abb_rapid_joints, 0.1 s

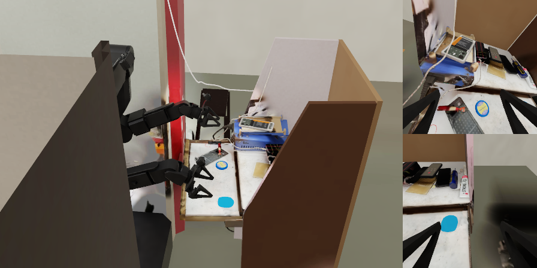R joints 1 5 0 -111 -6 0 47, 440 -216 164, 89 4 -46, 3 -100 -1, 99. L joints -2 2 6 114 14 5 -44, 438 221 187, 93 -3 -37, 8 -95 28, 99. Camera 533 -1490 1285, -8 82 -56, 100 10 0
T_ROB_R: MoveAbsJ [1.2,5.1,0.2,-111.3,-6.2,-0.3,47.4], vmax, fine, tool0;
T_ROB_R: g_MoveTo 99.4;
T_ROB_L: MoveAbsJ [-1.7,1.8,6.1,114.1,14.1,4.7,-44.3], vmax, fine, tool0;
T_ROB_L: g_MoveTo 98.8;

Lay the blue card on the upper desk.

T_ROB_R: MoveAbsJ [-2.2,4.9,2.5,-107.5,-5.4,0.5,51.8], vmax, fine, tool0;
T_ROB_R: g_MoveTo 99.3;
T_ROB_L: MoveAbsJ [-1.6,2.0,5.9,114.3,13.8,4.8,-44.6], vmax, fine, tool0;
